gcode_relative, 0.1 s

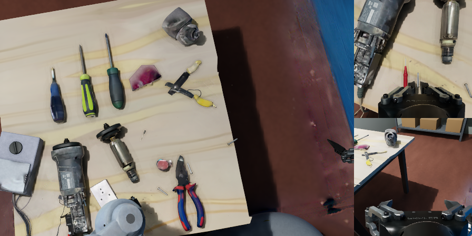R 291 -327 93, 77 23 -60, 25 -97 -4, 103. L 326 260 13, 17 2 -98, 15 -99 1, 12. Camera 207 160 1242, 23 -10 -97, -39 -92 0

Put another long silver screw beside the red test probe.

T2 G91 G1 X0.0 Y0.0 Z0.0 A0.0 B0.0 C0.0 S13.1
